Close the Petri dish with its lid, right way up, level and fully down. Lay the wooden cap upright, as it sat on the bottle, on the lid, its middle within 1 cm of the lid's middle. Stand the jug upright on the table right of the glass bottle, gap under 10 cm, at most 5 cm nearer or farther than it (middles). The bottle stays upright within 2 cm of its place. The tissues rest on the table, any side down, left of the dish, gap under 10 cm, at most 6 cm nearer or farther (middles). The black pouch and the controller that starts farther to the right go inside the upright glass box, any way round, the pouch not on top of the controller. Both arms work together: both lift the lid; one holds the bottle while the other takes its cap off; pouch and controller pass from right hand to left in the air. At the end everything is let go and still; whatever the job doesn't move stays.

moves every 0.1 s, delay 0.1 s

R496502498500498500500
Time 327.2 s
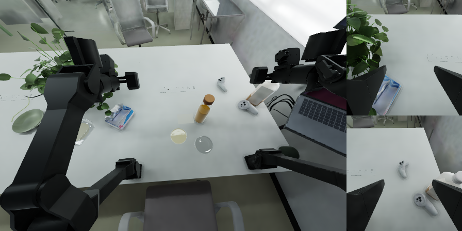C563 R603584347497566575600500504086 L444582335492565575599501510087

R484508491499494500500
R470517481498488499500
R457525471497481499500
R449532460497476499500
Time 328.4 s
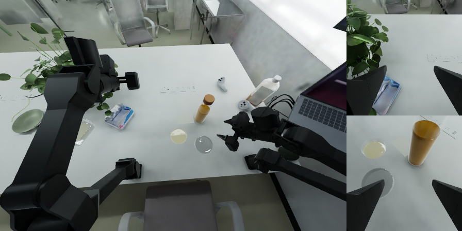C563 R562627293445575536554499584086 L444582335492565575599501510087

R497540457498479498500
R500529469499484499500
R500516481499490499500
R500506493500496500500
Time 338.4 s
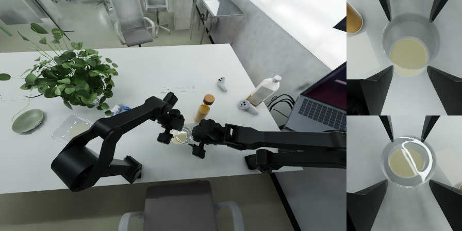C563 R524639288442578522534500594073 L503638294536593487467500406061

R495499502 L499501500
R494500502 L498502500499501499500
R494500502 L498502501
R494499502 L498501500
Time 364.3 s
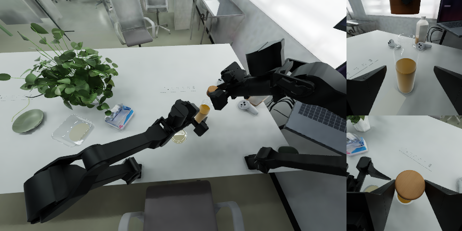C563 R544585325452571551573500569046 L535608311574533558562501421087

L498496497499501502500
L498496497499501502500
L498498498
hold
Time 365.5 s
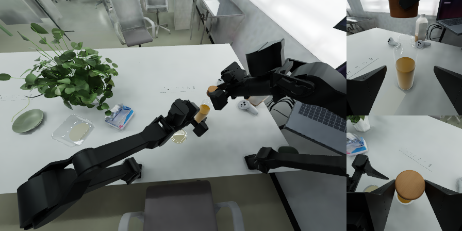C563 R544585325452571551573500569046 L534607309574537556560501420087

L508501466498514507500
L507501456498517509500
L504501447498520510500
L499501441498522510500
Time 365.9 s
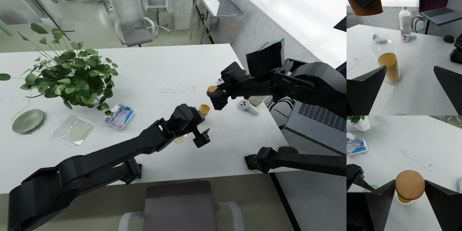C563 R544585325452571551573500569046 L536607294579546540543504410087

L493501437498524511500
L488501436498524511500
L482500438498524510500
L477501441497523510500
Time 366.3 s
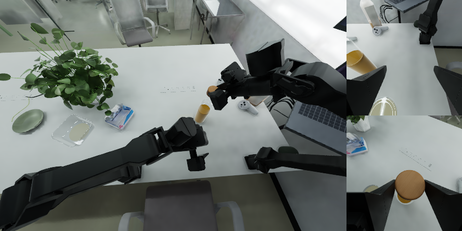C563 R544585325452571551573500569046 L533607269580559512511505401087

L473500447498522509500
L473500455498519507500
L475499465498516505500
L480499474499512504500
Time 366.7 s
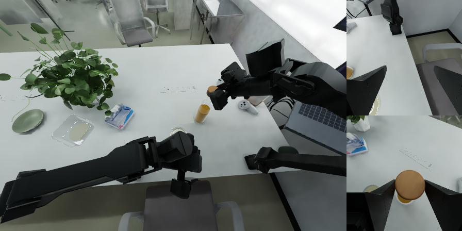C563 R544585325452571551573500569046 L523606249573567487481501402087

L487499484500507503500
L495499493
hold
hold
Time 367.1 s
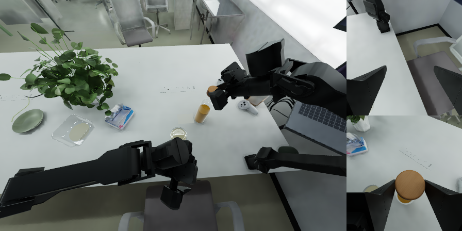C563 R544585325452571551573500569046 L518606243569570480472500404087

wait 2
R495499500500499500490
R483501501500495498490
R465502501501490496490
R449506499502486495490
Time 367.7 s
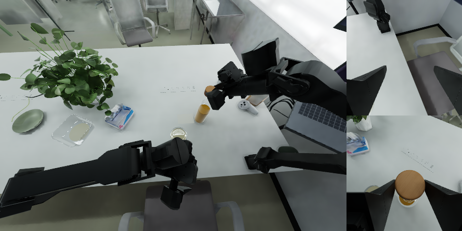C563 R539586325451572549570499572046 L518606244569569480472500404087

R436511495502482494490
R427515489503480493490
R423521482503479492490
R423525475503480493490
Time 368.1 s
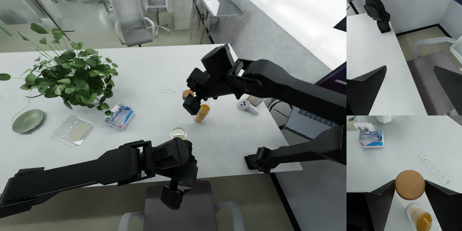C563 R513591322447576538549491587046 L518606244569569480472500404087

R430527471503481494490
R441526471503483495490
R456522475503487496490
R474514484502492498490
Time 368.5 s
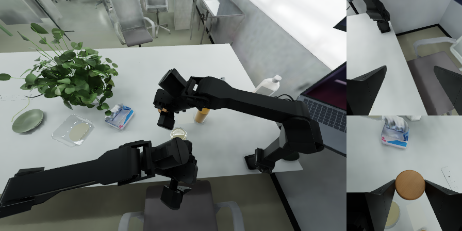C563 R486603310445579527524485596046 L518606244569569480472500404087

R489506494
R498501500
hold
hold
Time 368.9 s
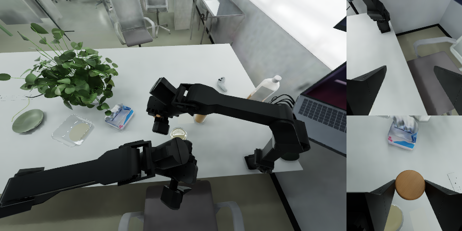C563 R482606307445580525519483597046 L518606244569569480472500404087

hold
R500501500
R502503499499501500490
R505506497499502501490
R508508496499502502490
R510513494498502503490
R513516492498502503490
